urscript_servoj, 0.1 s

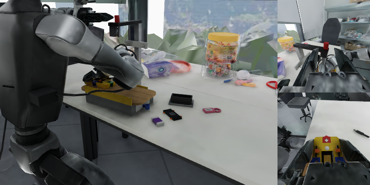R joints -56 -32 52 -4 32 30 45, 238 78 73, -10 84 -53, 99 12 0, 64. L joints -55 67 -26 -44 -93 21 5, 240 -30 302, 38 -93 1, -93 -38 2, 41. Camera -289 -607 359, 71 59 -38, 64 -77 0
servoj([-0.9789, -0.5513, 0.9014, -0.0785, 0.5546, 0.5308, 0.7857]) # right
rq_move(64) # right
servoj([-0.9611, 1.1769, -0.4512, -0.7645, -1.6158, 0.3581, 0.0915]) # left
rq_move(133) # left

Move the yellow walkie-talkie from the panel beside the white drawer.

servoj([-0.9927, -0.5785, 0.8806, -0.1237, 0.5860, 0.5869, 0.7895]) # right
rq_move(186) # right
rq_move(129) # left
